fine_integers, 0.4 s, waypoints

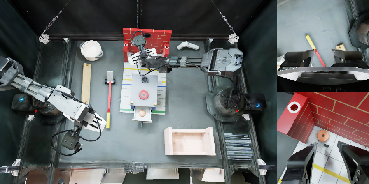R 277 5 72, 65 24 -73, 36 -93 2, 43. L -120 205 239, 8 15 -98, 41 89 17, 34. Camera -256 16 965, 33 -1 -95, -1 -100 1
27720,476,7173,-27631,-5285,-11065,4267,-12022,20525,23948,6619,30164,2611,3408

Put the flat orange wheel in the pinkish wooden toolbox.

28929,1056,5739,-27292,-5562,-11199,4362,-12032,20520,23968,6621,30164,2579,3424
